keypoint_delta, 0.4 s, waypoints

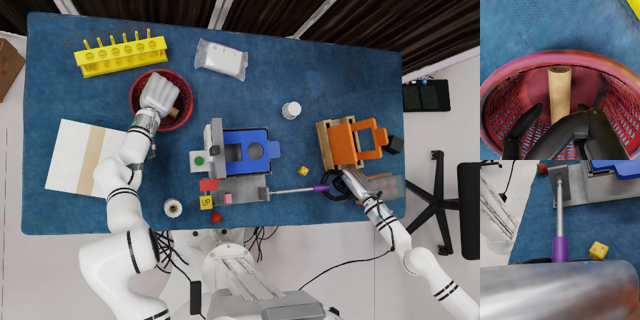R 494 885 -24, -76 63 -16, -7 17 98, 19, tips -9 99 114, -28 116 144, -26 72 85, -38 80 64, -56 81 57. L 9 912 215, 22 97 -12, 48 0 88, 41, tips 25 92 116, 48 132 138, 41 79 83, 54 82 67, 68 86 54. Camera 949, 25 97 6, 97 -25 0

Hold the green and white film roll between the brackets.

R499499500497503518500496481t500500501i500499500 L501471499503501505496501494t500501499i500500500m500500500l500500500
